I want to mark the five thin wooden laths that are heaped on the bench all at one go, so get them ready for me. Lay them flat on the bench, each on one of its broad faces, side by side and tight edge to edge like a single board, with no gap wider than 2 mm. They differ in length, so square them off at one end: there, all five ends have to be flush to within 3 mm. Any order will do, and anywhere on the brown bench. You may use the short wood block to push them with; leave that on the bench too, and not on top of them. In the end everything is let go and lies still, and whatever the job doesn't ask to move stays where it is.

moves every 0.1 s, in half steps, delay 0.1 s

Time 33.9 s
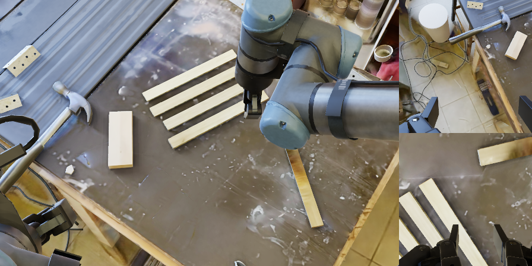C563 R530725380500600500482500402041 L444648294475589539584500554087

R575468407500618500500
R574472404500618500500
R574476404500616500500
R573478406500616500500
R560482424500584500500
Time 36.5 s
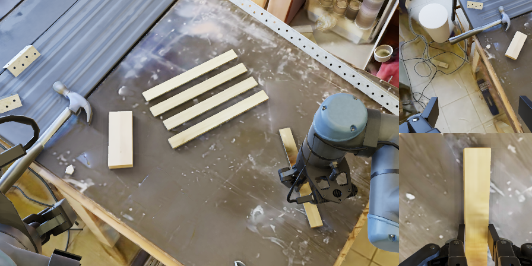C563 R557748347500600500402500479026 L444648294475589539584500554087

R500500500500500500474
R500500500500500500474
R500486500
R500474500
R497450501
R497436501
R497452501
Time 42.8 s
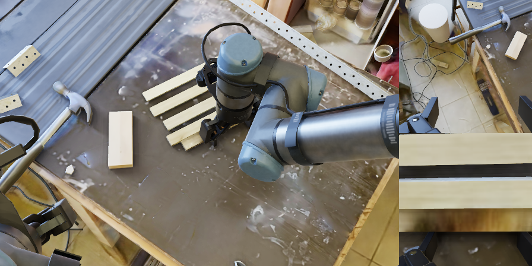C563 R518752381500600500587500549087 L444648294475589539584500554087

R476498542
R477500540
R479500535
R482500529
R487500523
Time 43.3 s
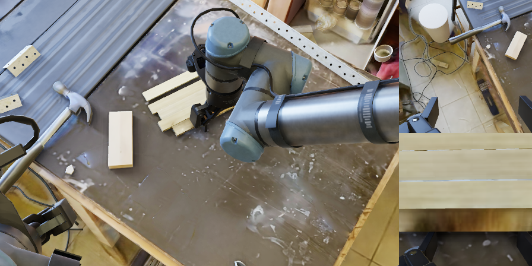C563 R513752389500600500587500549087 L444648294475589539584500554087

R490500517
R492500512
R493498510
R495498506
R498500504
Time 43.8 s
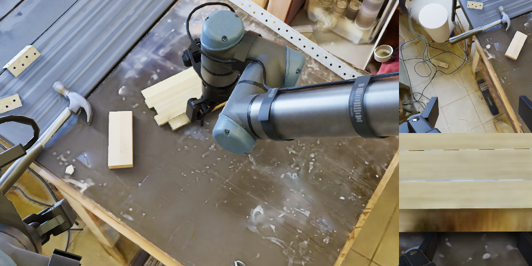C563 R511752392500600500587500549087 L444648294475589539584500554087

hold
hold
R506492487
R514484475
R513438477
R507400490
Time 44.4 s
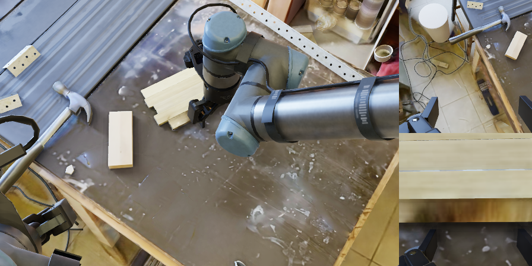C563 R513749389501600499587500549087 L444648294475589539584500554087

R500362518
R503352537
R504352557
R505360560
R503396550
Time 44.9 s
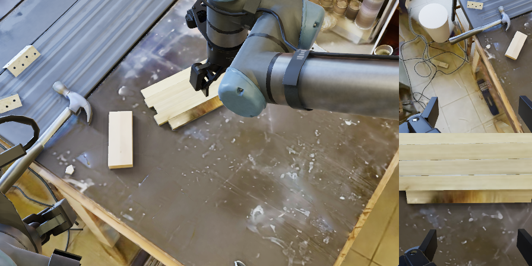C563 R514718397501600499587500549087 L444648294475589539584500554087

R504422535
R501462516
R501480507
R500496500
R500496500
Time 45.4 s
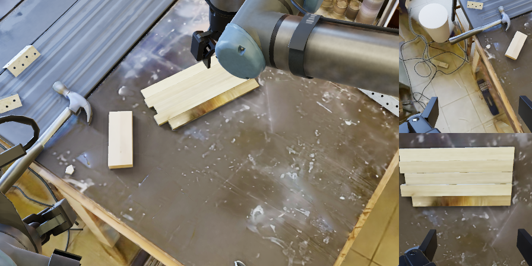C563 R515708402500600500587500549087 L444648294475589539584500554087

hold
hold
hold
hold
hold
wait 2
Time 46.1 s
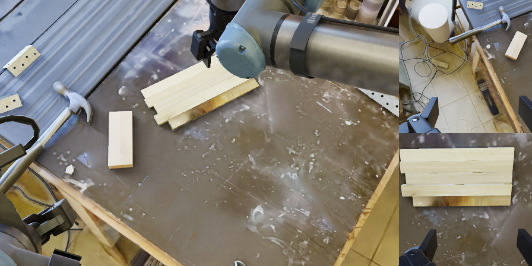C563 R515708402500600500587500549087 L444648294475589539584500554087

hold
hold
hold
hold
hold
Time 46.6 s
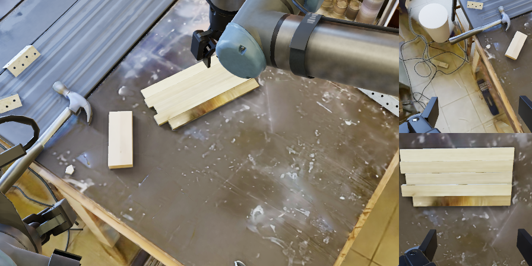C563 R515708402500600500587500549087 L444648294475589539584500554087

hold
hold
hold
hold
hold
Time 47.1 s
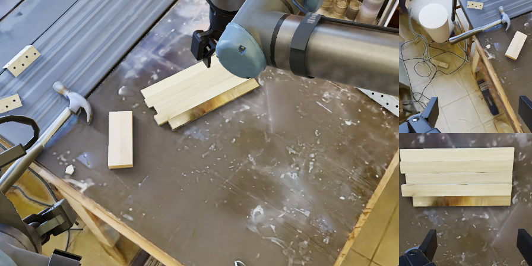C563 R515708402500600500587500549087 L444648294475589539584500554087

done
